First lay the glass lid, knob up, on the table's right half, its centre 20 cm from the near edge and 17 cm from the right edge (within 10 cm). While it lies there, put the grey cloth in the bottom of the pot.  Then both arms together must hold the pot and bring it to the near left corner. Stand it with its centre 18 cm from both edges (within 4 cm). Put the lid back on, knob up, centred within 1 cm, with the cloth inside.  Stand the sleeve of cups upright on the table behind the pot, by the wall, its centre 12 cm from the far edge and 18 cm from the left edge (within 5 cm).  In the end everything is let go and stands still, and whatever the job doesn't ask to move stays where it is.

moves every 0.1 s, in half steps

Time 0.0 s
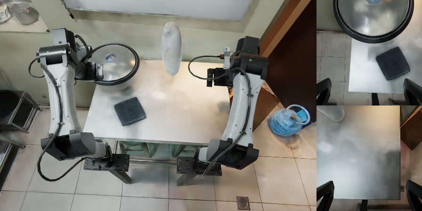C561 R559647358501588547600500498098 L426647364499589546600501499098

L505504519504494501500
L507510536506488501500
L514520578514476503500
L519528614519464506500
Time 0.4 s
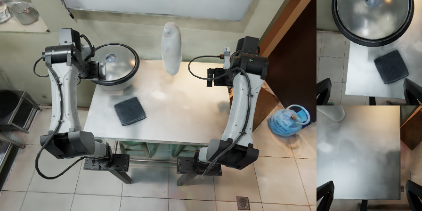C561 R559647358501588547600500498098 L429649369498589546600501503098

L519532646527452507493
L514530663535442509493
L510526673539436509493
L508520674543434510500
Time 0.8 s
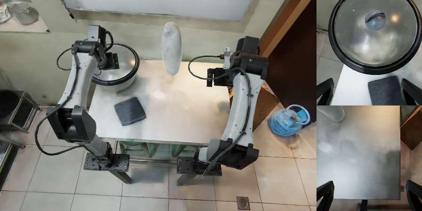C561 R559647358501588547600500498098 L435660391484585550597505523090

L500522663541440510500
L491512655543446508500
L479498620539460507500
L475492591534472504500
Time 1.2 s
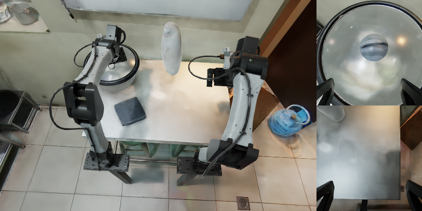C561 R559647358501588547600500498098 L435670410469579553590506543090

L479480555528482505500
L485470538522488504500
L489474526518492503500
L488478518511492504500
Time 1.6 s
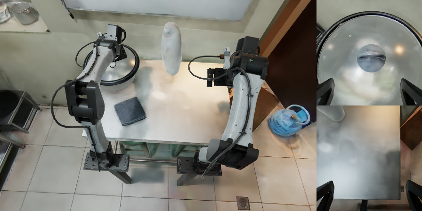C561 R559647358501588547600500498098 L435670414468576557589503546090

L491480517511494504500
L491482515509494504500
L492484513507494503500
L494488509506496503500
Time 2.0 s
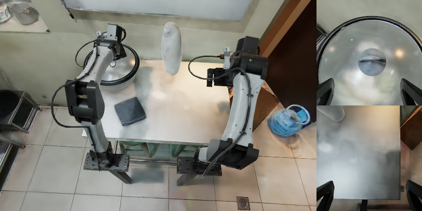C561 R559647358501588547600500498098 L434668415465574558587503548090

L497490507
L499494506
L499498504
hold
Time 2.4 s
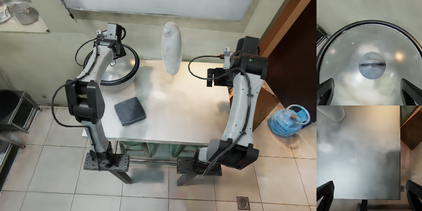C561 R559647358501588547600500498098 L433667416464572559587503549090

hold
hold
L498514510
L496526522
L493544537
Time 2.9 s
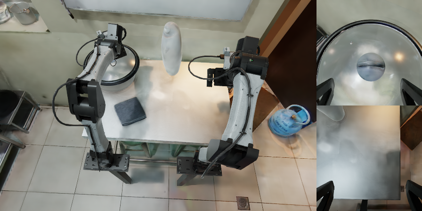C561 R559647358501588547600500498098 L433670418464572559587503549090

L487556548
L482554550
L482546550
L486530542503504496500
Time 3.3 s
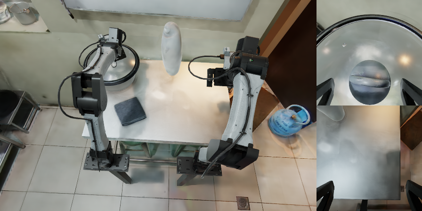C561 R559647358501588547600500498098 L430680425462573557586504551090

L491520537505506497500
L498508524503508496500
L503502515503508496500
L507500507501508496460
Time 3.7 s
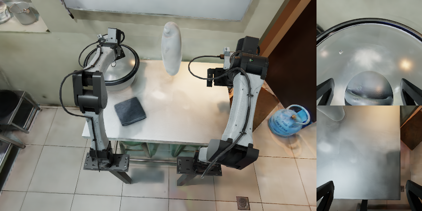C561 R559647358501588547600500498098 L429682428462572558585503552080

L507500505500508498460
L507502505498508498460
L506504501496508499460
L506504499496506501460
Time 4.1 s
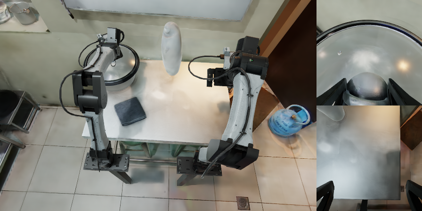C561 R559647358501588547600500498098 L429681429463572559586501551055

L506504499496506501460
L504504499496506501460
L505488497496506501490
L503470494
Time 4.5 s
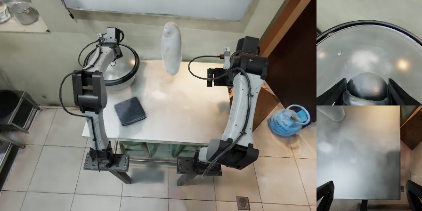C561 R559647358501588547600500498098 L429681429465572559587501550055

L503436493
L500404490
L498394489
L495388493510494500490
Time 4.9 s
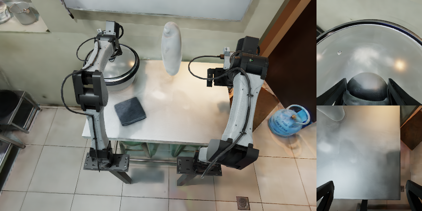C561 R559647358501588547600500498098 L430676428467577554589506546055

L494406497516492499490
L494428501516490499490
L494446501516490499490
L495446505518490499490
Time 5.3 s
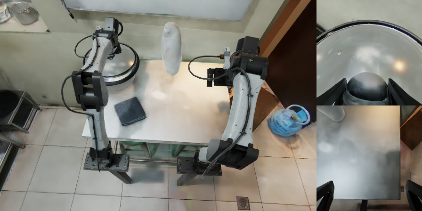C561 R559647358501588547600500498098 L430673427467579552589507545055

L494438509523490498490
L495434513525490499490
L495436513525492499490
L496440511522492500490
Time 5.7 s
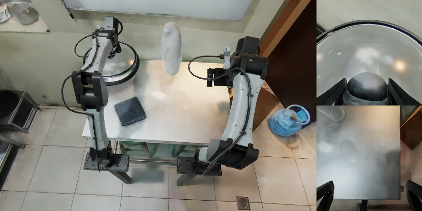C561 R559647358501588547600500498098 L430672427467578553588506547055

L494450509518494501490
L495454505516494501490
L497458504514496501490
L498464502512498500490
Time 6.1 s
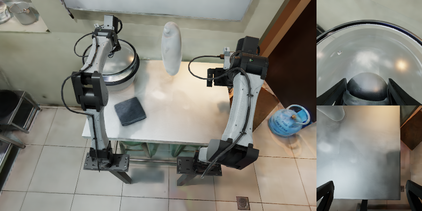C561 R559647358501588547600500498098 L429669428465575556587504549055

L500472500508500501490
L500484500
hold
L502506500
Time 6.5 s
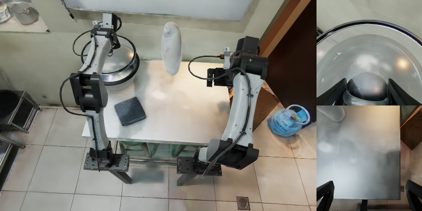C561 R559647358501588547600500498098 L429665428464573559587502550055

L502510500
L502510500
R520486500511502498500 L517508487498508500490
R539472497521506498500 L531508473498514500490
R574442496542510496500 L566510443498528500490
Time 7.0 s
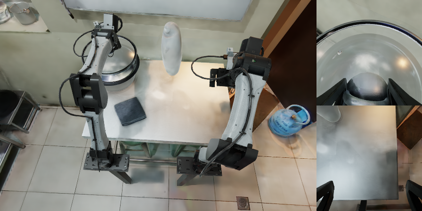C561 R564646357503587549600500493098 L431664426465572560588502548055

R593414495562510493500 L593510418496540499490
R582406499565504490500 L619510400496552499490
R557410509561496489500 L631510399496560497490
R521436520542488492500 L634514403499562496490
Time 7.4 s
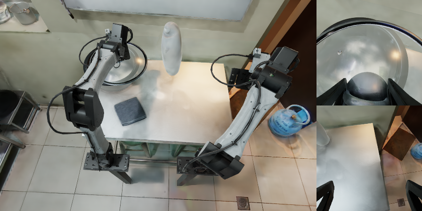C561 R580637354513573567598499482098 L448662409479572567596503526055

R500458522529486495500 L632522405496562497490
R489470516519486495500 L630530406494562497490
R488474512515490497500 L632534407492564499490
R490476508515492497500 L633534409492566499490
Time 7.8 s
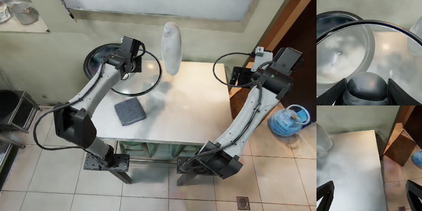C561 R580636356511569571599500485098 L467660393500571571600503497055

R491476506513492496500 L633534411492568499490
R493480505511494496500 L634534415492570499490
R496484501509496498500 L636536418492572500490
R498490500 L639540431492576500490
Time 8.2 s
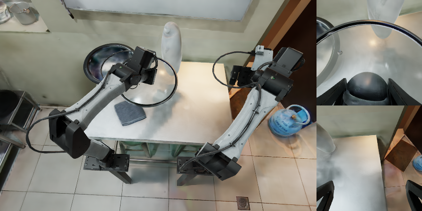C561 R579633357510565575599499488098 L487660380523571567593503464055

L643544442492580500490
L648562459490576500490
R500504500 L658580471490570500490
L670602485490562500490
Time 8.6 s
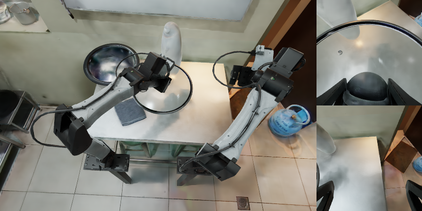C561 R579633357510565576599499488098 L506664373541572556577505437055

L673608492490554498490
L673602498493546495490
L672590504496540491490
L673586510498534489490
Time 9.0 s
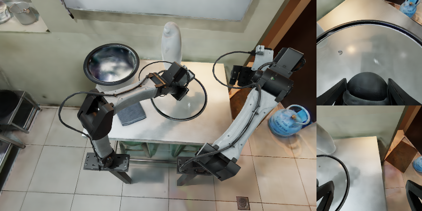C561 R579633357510565576599499488098 L528680372548575545564505423055

L671590510498532487490
L660598506496530489490
L646608501494528491490
L606614498493524493490
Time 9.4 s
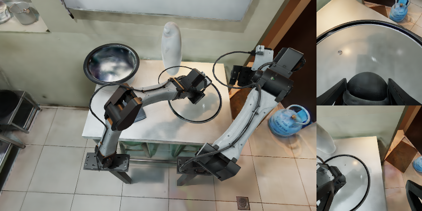C561 R579633357510565576599499488098 L550693375554573541556505417055

L574616494493520495490
L542606492493516495490
L528596493493514495490
L520578490493512495490
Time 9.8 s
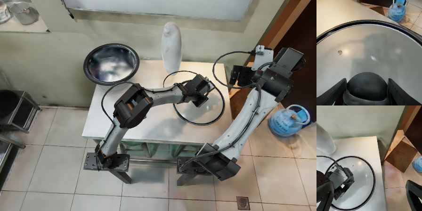C561 R579633357510565576599499488098 L556701376557572541555505416055

L513572484490512498490
L508572481487512502490
L506574479487512504490
L504576478487512504490
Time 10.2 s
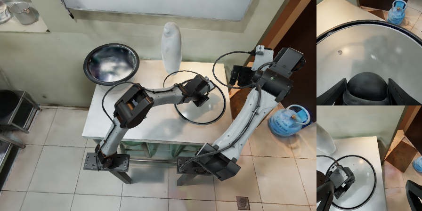C561 R579633357510565576599499488098 L557701377558570542555505416055

L504576478487512504490
L500572478487512506490
L498552479489510504490
L500522488494508501490
